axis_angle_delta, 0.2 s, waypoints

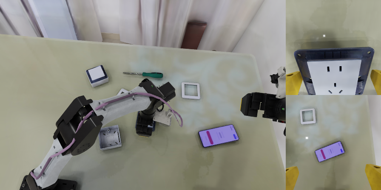R 273 -353 307, 46 -1 -89, -3 -100 0, 94. L 296 -18 28, -1 2 -100, -100 4 1, 94. Camera 10 -17 804, 47 3 -88, 11 -99 2

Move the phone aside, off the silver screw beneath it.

right position: 0.0 0.9 -10.1; rotation: 0.38 0.33 -0.86 30.3; gripper: 9.4
left position: 0.1 0.1 4.8; rotation: -0.16 -0.89 0.42 1.0; gripper: 9.4
